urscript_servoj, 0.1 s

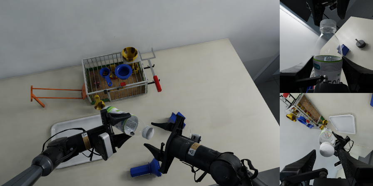R joints 30 52 -34 40 21 110, 228 -114 268, 63 60 -49, -78 50 -38, 62. L joints -28 105 -49 62 -58 17, 293 -48 216, 21 -97 -16, -61 0 -79, 69. Camera 68 -40 864, 46 -10 -88, -21 -98 0
servoj([0.5219, 0.9128, -0.5953, 0.6950, 0.3676, 1.9265]) # right
rq_move(97) # right
servoj([-0.4841, 1.8341, -0.8588, 1.0780, -1.0092, 0.3025]) # left
rq_move(79) # left

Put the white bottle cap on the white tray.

servoj([0.5344, 0.9448, -0.5831, 0.7470, 0.3150, 1.8758]) # right
rq_move(100) # right
rq_move(116) # left
